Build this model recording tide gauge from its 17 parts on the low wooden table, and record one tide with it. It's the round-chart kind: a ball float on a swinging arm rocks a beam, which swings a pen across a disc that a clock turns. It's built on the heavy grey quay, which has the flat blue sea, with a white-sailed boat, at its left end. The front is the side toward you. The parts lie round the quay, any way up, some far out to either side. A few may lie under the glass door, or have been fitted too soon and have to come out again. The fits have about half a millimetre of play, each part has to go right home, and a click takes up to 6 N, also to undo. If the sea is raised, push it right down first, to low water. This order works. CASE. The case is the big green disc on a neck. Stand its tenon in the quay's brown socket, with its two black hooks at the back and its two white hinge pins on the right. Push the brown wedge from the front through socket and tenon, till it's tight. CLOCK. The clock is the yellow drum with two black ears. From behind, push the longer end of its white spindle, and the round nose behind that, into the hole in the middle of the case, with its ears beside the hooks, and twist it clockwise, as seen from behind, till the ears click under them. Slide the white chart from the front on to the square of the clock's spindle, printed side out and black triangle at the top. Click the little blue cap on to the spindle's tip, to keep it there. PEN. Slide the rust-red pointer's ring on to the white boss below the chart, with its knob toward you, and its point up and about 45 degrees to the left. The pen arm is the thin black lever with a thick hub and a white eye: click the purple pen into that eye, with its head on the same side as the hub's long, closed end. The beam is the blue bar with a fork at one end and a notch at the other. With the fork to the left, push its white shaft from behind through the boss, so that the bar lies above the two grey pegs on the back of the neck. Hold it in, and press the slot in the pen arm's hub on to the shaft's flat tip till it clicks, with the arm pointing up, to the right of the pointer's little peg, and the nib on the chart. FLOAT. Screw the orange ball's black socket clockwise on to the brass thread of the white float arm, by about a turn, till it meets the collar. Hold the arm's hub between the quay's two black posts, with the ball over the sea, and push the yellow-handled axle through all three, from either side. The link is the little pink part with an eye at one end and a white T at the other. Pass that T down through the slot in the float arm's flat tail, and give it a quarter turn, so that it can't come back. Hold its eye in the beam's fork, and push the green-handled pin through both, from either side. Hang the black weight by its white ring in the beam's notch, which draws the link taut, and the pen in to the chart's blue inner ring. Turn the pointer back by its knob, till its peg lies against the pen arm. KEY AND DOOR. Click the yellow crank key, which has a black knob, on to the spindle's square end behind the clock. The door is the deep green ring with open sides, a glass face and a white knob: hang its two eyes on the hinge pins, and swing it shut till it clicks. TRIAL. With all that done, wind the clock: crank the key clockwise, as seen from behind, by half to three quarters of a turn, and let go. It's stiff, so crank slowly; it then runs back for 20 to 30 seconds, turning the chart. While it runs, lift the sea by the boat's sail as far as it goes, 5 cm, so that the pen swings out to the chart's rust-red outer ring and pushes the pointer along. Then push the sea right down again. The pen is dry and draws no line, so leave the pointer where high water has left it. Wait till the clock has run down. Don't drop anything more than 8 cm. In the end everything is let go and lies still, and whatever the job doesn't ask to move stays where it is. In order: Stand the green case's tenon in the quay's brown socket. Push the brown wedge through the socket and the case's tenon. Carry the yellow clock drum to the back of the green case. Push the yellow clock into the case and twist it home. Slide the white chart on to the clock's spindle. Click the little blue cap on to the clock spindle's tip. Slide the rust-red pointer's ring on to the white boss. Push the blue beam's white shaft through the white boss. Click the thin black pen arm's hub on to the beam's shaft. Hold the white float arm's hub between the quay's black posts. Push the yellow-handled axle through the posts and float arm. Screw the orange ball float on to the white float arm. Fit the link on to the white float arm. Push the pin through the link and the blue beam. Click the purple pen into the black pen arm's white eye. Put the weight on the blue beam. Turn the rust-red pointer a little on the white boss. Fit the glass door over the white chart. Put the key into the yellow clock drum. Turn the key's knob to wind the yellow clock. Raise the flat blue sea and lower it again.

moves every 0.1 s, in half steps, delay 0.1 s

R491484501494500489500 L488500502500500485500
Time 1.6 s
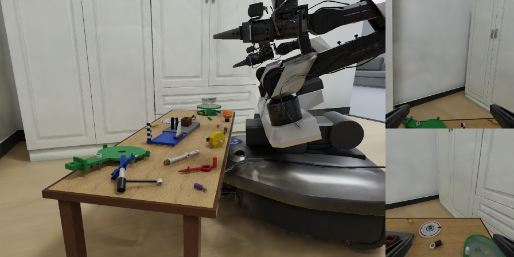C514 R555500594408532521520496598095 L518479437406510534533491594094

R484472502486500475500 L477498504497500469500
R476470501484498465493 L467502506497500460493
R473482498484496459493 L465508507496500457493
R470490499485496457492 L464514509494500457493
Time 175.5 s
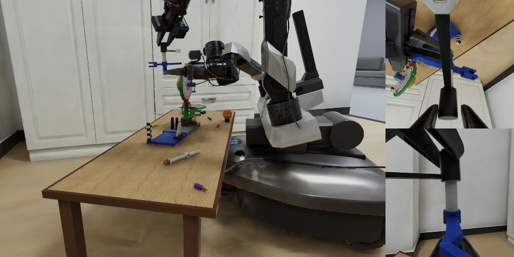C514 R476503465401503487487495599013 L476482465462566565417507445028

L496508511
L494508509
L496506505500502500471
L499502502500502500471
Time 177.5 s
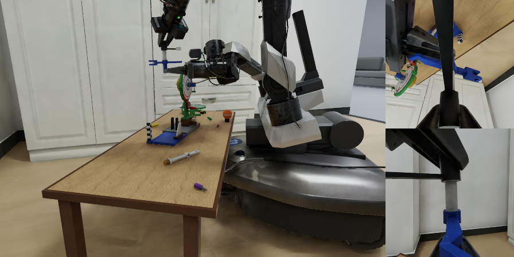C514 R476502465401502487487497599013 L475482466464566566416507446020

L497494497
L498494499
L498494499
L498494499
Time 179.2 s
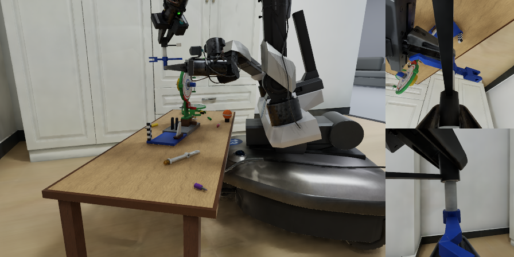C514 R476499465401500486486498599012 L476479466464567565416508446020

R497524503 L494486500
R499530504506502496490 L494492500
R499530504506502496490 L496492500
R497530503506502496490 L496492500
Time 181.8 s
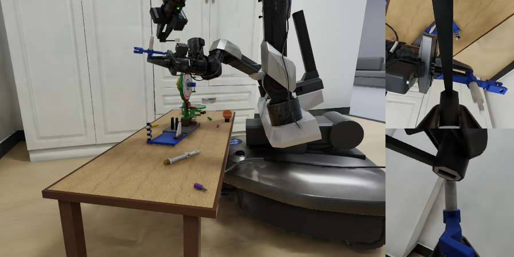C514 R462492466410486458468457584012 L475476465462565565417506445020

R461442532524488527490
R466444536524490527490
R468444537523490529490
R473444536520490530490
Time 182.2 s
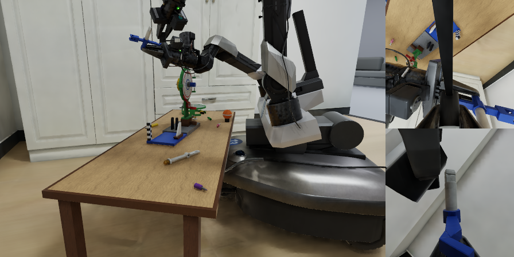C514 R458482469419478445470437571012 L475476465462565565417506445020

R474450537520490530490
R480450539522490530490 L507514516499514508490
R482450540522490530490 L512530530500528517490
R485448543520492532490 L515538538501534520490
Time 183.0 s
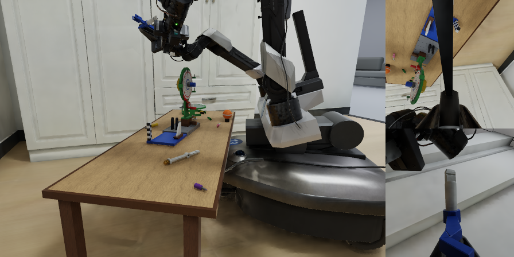C514 R456465478445467423493410544012 L478485474470560574405487472020

R472512571514488512490 L514540536499532519490
R463538578512492503490 L513534533500528515490
R459554576509496495490 L511530526499524513490
R463560571508494490490 L510526523499522513490
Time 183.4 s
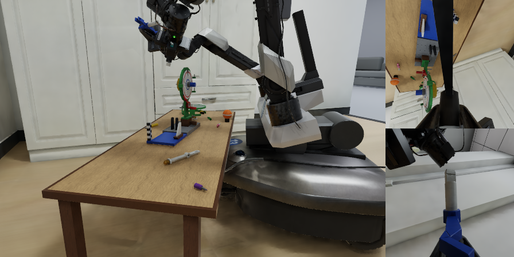C514 R453466489456469416498407536012 L480492479478558579404474492020

R474542550505498493490 L506516517501514507490
R474546550507500494490 L508518518501514509490
R480556550509496495490 L509520521499520514490
R478560556509496493490 L512524524499522513490
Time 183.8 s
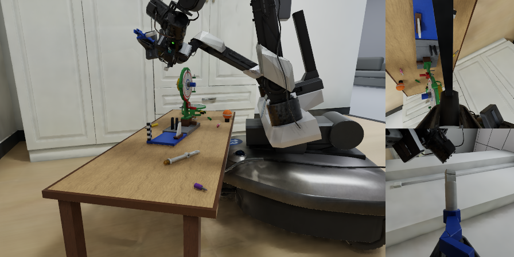C514 R450474498459473413493405532012 L481496483483556581406467503020

R474568561510502496490 L509528525499524513490
R477574558513504499490 L510530528500526515490
R481568546513504501490 L509528525500522511490
R485568548513504501490 L510526523500520511490
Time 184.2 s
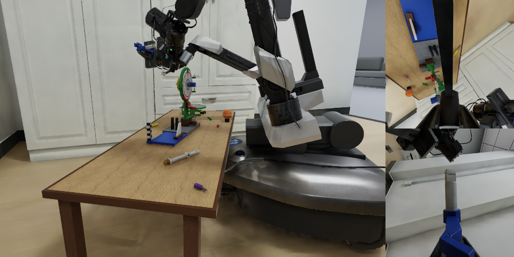C514 R447484506460480411493404525012 L483501487490556582412457518020

R489570549514504501490 L510526523499522513490
R488572551515504500490 L509524525499522513490
R489572554514504501490 L509526525499522513490
R493574555514504501490 L507522525501522513490
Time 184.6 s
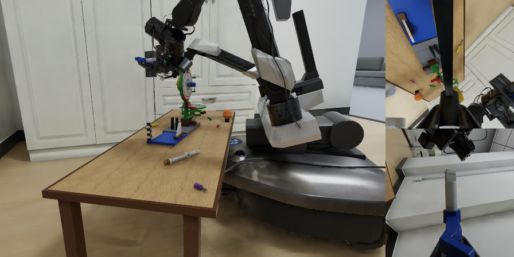C514 R446495514460486409496401516012 L485506491497556583419450531020

R496578554514504501490 L507524525501520513490
R494554541509504499490 L504516517501514509490
R496552542509504499490 L506516517499514508490
R501560546512502503490 L507518520498518510490
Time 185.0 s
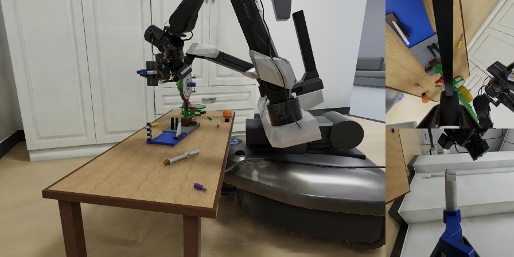C514 R446507522459493409498400509012 L486509494502556583428443540020

R504568553514502503490 L513524522498522510490
R500552543509504499490 L509520516500514506490
R504554545507504499490 L507520516500514506490
R509558549510502502490 L508522518499518513490
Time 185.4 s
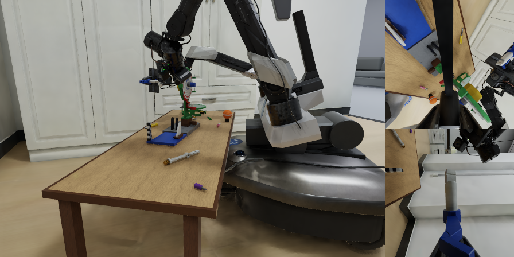C514 R447516529459498409501400502013 L488513498508557582437439549020

R512566556512502503490 L508526523499520514490
R506552545509504499490 L507520516499514508490
R509554542511504500490 L506520517499516508490
R515560543513504505490 L508522523497520512490
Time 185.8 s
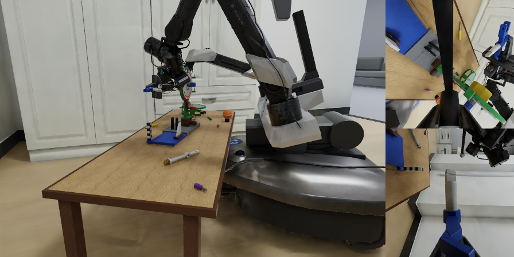C514 R449525536458503409505400495013 L489517501513558580449435556020

R520562542512502503490 L509526525497520512490
R530564538509498499490 L513530527499524514490
R541568532507494494490 L512534529498528516490
R530552521505494493490 L510526523498520510490
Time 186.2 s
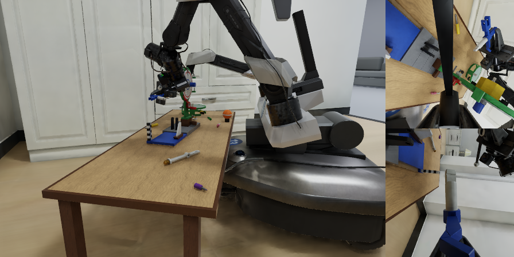C514 R454535542460507409509401488013 L490522505518561577465431563020

R538538519499490487490 L510528523498522510490
R549530517492484482490 L512530524499526514490
R540524518493488484490 L508526523499520513490
R531516514496494488490 L511528522498520510490
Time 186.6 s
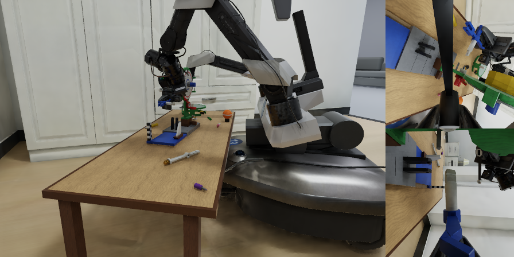C514 R462541544469508405502400491013 L492527509524564573482429568020

R529510507497494490490 L510526523499522513490
R528504505499494493490 L510526523499520513490
R516500504 L509518514500512506490
R505500504 L506512511498510506490
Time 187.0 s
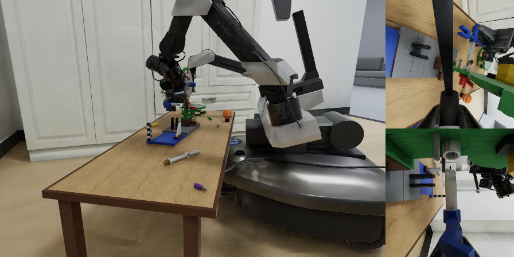C514 R467543545474508404498400492013 L493531512528566570497428570020

R500500504 L504510512500510506490
R500502504 L505512515500510506490
R500502504 L508514512500510506490
R500502504 L506512511500512506490
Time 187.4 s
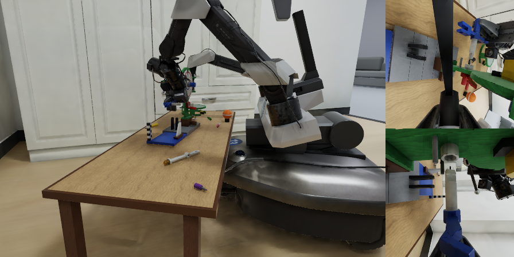C514 R468543545474508404498400492013 L494534514529568567504429570020

L506512513500512506490
L503508510500508504490
L504504506
hold
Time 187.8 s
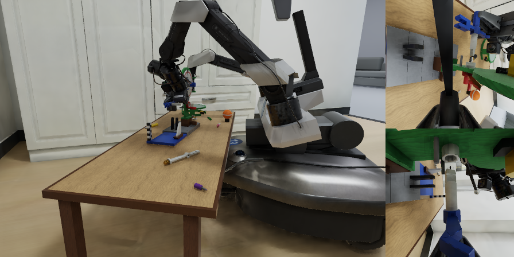C514 R468543545474508404497400492013 L495535516531569565511429570020

hold
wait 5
R504500495
R508500490
R506500491
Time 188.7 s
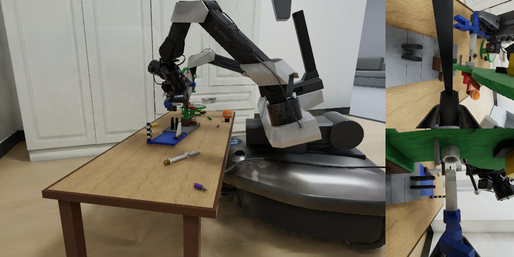C514 R468543545474508404497400492013 L495535516531569565511429569020

R507498492498500499490
R510496491
R507498492
R502498494
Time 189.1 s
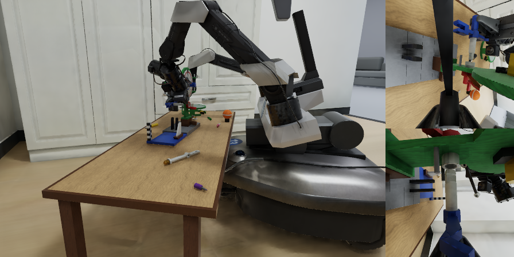C514 R470543545474508404496400493013 L495535516531569565511429569020

R499498497
hold
hold
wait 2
R503500497
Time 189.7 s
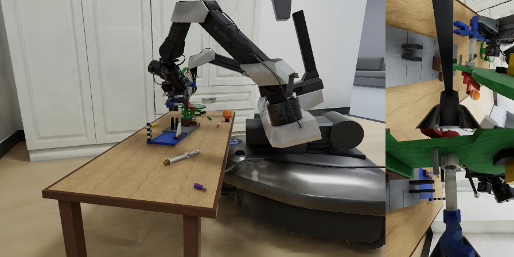C514 R470543544474508404497400493013 L495535516531569565511429569020

R508500497
R508500497
hold
hold
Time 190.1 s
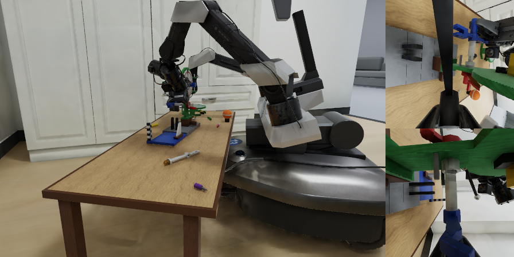C514 R471543544474508404497400493013 L495535516531569565511429569020

R502500501
R502498501
hold
R501498498
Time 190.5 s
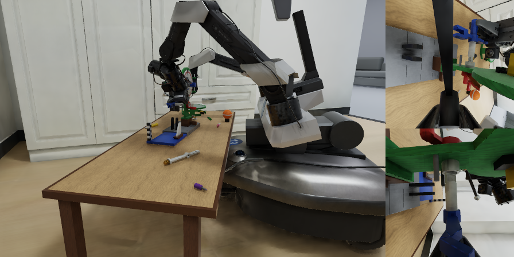C514 R472543544474508404497400493013 L495535516531569565511429569020

hold
R503500497
R503502497
R503502499
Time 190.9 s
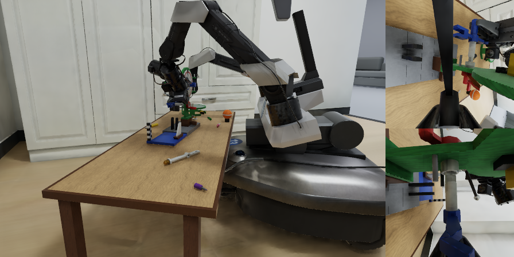C514 R472543544474508404497400493013 L495535516531569565511429569020

R503502499
R504502500
R504502501
R503500499
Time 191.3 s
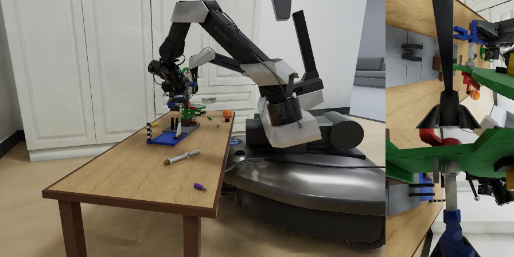C514 R472543544474508404497400493013 L495535516531569565511429569020

hold
hold
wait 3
R507498499
R512500496
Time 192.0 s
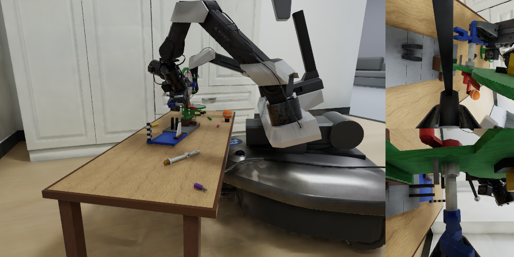C514 R473543543474508404497400493013 L495535516531569565511429569020

R510500496
R506500496
hold
hold
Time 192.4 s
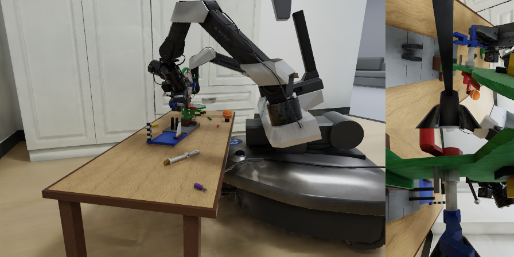C514 R474543543474507404497400493013 L495535516531569565511429569020

hold
hold
R504500500
R510500497
R512500496
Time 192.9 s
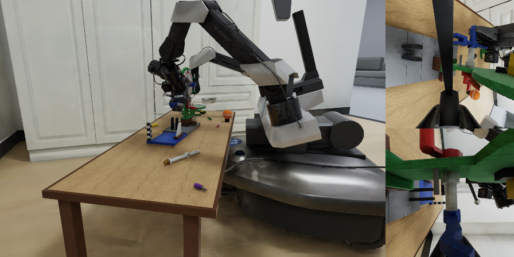C514 R475543543474507404497400493013 L495535516531569565511429569020

R508500497
hold
hold
hold
